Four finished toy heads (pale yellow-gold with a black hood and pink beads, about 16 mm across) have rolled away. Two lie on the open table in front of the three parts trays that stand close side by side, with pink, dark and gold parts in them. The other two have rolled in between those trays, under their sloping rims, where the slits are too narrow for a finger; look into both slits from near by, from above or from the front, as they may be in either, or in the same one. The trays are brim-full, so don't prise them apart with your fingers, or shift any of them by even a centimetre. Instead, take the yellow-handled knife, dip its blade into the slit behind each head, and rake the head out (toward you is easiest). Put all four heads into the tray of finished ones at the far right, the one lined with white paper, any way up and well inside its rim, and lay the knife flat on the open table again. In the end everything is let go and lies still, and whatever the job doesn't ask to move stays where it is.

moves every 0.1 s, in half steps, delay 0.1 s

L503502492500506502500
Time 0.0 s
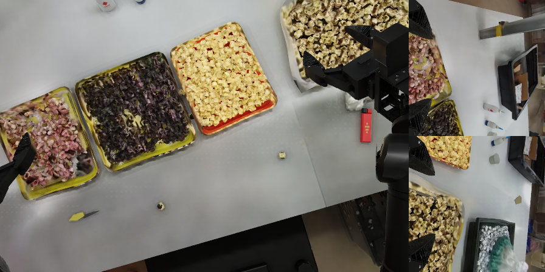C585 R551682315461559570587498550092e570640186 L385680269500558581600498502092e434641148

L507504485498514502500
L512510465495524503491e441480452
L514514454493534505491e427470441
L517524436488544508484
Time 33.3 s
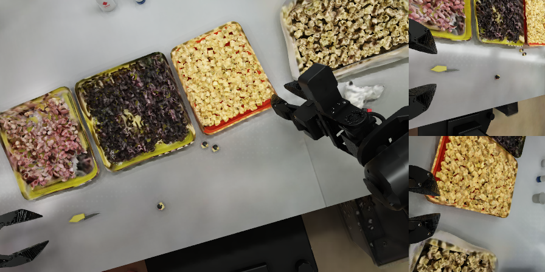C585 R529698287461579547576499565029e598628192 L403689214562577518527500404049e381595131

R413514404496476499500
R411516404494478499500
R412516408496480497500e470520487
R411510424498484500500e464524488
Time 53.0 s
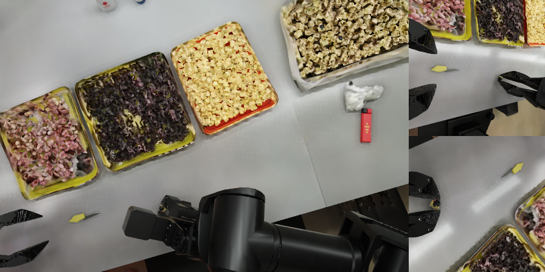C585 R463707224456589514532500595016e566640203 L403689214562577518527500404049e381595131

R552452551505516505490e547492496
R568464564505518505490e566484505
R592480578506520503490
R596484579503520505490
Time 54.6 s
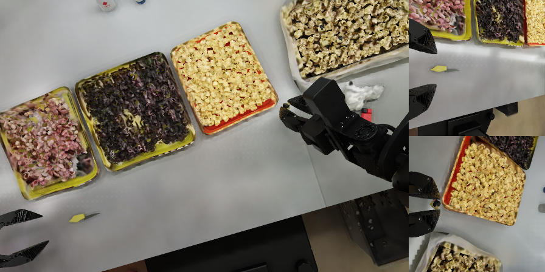C585 R536694283462582544575499567016e613613199 L403689214562577518527500404049e381595131

R575490610506522503490
R568488615508522503490
R560490614507520505490
R560492614505520505490
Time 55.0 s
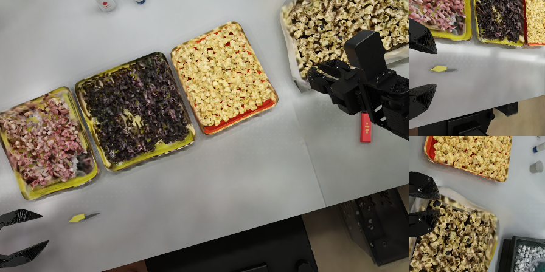C585 R551693304467580551584499555016e611615204 L403689214562577518527500404049e381595131

R550498600506516503490
R540502586506514503490
R530516566504510503490e468518533
R527524559504508503490
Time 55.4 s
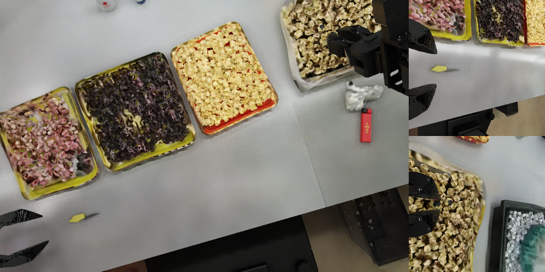C585 R562695323472578556589500545016e606617212 L403689214562577518527500404049e381595131

R517524545502506502490
R514520535
R503508521502502500514
R499500508502502500514
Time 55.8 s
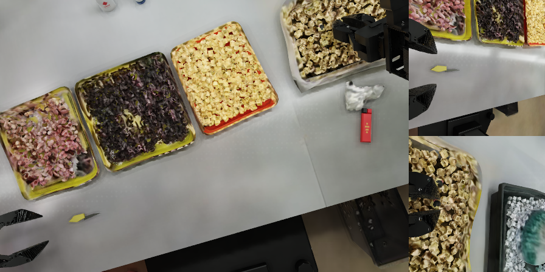C585 R566700331473577558591501541017e602619217 L403689214562577518527500404049e381595131

R495496503502500500512
R497496504502500500505
R497496504
R497496504
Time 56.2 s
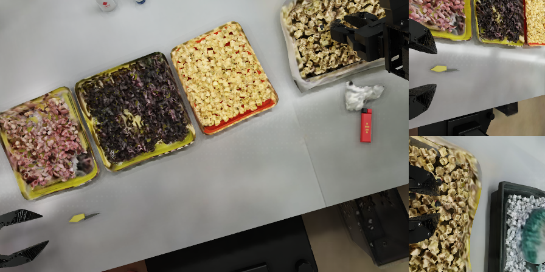C585 R566700331474577558591500541029e601619217 L403689214562577518527500404049e381595131

R498496502
R498496502
R498496502
R498496502
R498496502
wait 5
R503488496
R504474490
R509466485
R511464482
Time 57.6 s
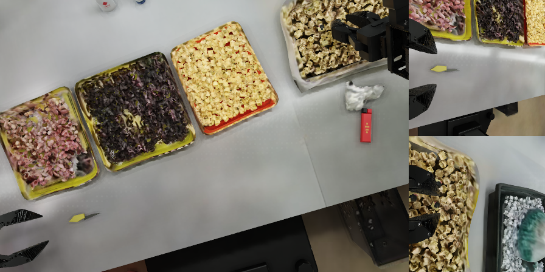C585 R566696330473576559591501541029e603618216 L403689214562577518527500404049e381595131

R512468480500498498511
R511472482500500498511
R513468474500500500522
R515460468500500500517
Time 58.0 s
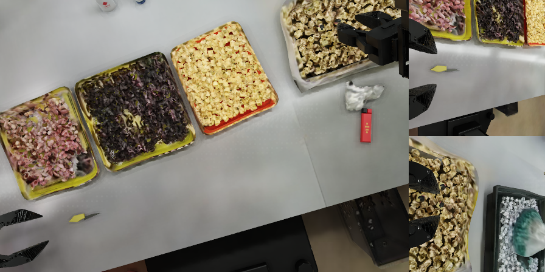C585 R568689326473576559591500541039e608616212 L403689214562577518527500404049e381595131

R516468474500500498517
R511478482500500500510
R506490489498500500506
R505498497
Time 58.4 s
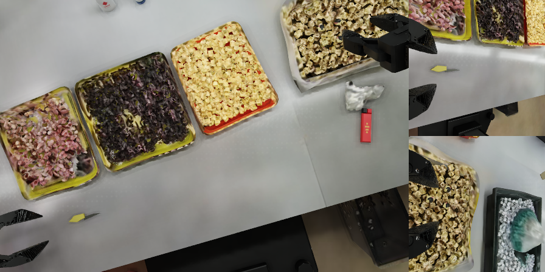C585 R570683321473576559591500541058e611613207 L403689214562577518527500404049e381595131

hold
hold
hold
hold
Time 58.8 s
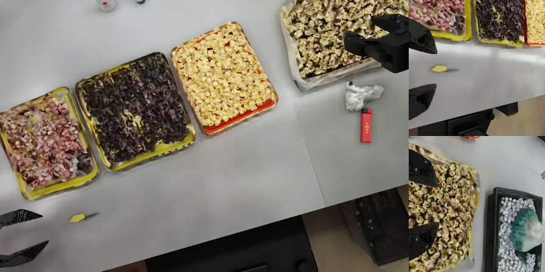C585 R570683321473577559591500541059e612613207 L403689214562577518527500404049e381595131

hold
hold
hold
hold
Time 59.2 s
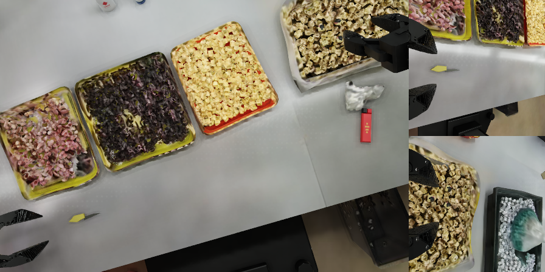C585 R570683321474577559591500541059e612613207 L403689214562577518527500404049e381595131

hold
hold
hold
hold
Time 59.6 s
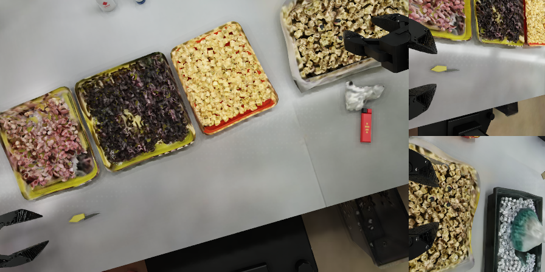C585 R570683321474577559591500541059e612613207 L403689214562577518527500404049e381595131

done
